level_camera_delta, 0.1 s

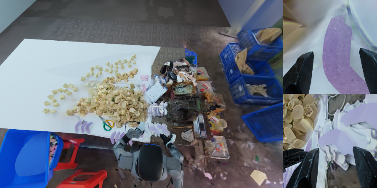R 190 1044 134, -44 44 78, 65 75 -6, 37. L 0 1096 189, 19 91 38, 90 0 -44, 48. Camera 1109, 0 89 46, 100 0 0

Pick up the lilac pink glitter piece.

R495498502509491478499 L498504498499500501501
